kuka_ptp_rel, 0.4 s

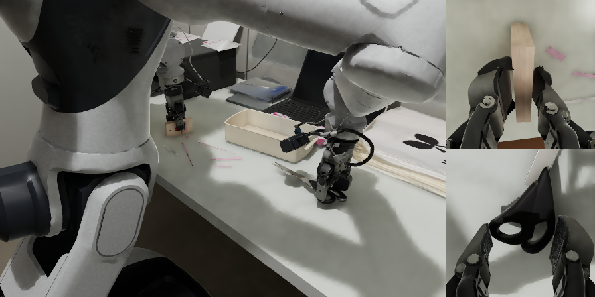R joints -23 -19 -1 -103 -49 -49 51, 310 -346 32, -6 4 -100, 100 5 -6, 64. L joints 49 -41 -18 -116 33 47 -69, 273 178 32, 9 -2 -100, -27 -96 -1, 16. Camera -298 -645 492, 60 64 -48, 73 -68 0

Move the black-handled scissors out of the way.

R: PTP_REL {A1 -1.25, A2 -1.89, A3 0.12, A4 5.04, A5 -4.32, A6 -1.03, A7 -4.72}
R: GRIP(87.8)
L: GRIP(9.3)
